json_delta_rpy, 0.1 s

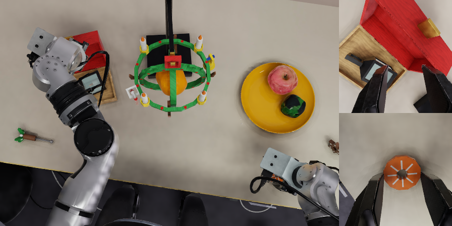R 226 -277 15, 6 17 -98, 95 -32 0, 40. L 395 257 129, 36 24 -90, 91 -31 28, 37. Camera 136 -17 828, 23 5 -97, 19 -98 0

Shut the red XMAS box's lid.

{"right": {"grip": 0.00}, "left": {"position": {"x": 3.5, "y": 1.9, "z": 2.2}, "rotation": {"roll": 2.3, "pitch": -0.3, "yaw": -3.3}, "grip": 0.44}}
